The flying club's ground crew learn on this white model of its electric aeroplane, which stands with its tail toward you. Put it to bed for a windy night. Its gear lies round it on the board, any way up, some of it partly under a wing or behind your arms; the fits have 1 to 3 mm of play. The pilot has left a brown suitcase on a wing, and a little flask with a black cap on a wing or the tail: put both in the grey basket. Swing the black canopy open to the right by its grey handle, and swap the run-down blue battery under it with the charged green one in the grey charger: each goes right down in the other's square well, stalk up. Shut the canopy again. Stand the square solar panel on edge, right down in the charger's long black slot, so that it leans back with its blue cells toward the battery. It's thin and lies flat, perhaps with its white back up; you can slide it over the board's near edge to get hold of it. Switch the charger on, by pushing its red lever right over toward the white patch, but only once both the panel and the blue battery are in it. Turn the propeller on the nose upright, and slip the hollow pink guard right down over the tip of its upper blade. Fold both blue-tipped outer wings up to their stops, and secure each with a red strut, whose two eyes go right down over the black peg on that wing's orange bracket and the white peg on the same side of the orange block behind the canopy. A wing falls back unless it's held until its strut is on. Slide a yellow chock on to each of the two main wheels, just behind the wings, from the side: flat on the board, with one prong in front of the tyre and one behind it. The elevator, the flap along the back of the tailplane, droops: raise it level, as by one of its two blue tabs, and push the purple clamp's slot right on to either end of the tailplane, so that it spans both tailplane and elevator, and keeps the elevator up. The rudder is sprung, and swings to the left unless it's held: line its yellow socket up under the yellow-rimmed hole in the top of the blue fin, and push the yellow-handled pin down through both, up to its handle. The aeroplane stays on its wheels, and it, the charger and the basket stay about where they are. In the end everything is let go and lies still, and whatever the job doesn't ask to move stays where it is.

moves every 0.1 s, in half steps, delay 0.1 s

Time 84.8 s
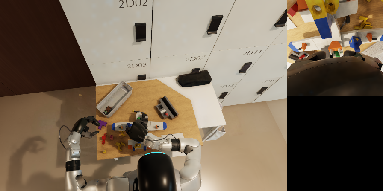C562 R489741327503590545401496514034e553721302 L439730325577564506491501600024e428710257

R476498494508490495500
R480498494507492497500
R487498494503494499500
R488496492
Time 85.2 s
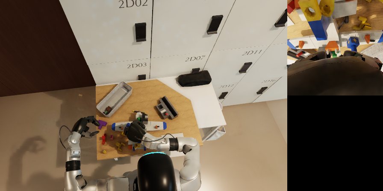C562 R487741327505588547401499511034e551721302 L439730325577564506491501600024e428710257

R488494492
R488494492
R490494493
R492496495
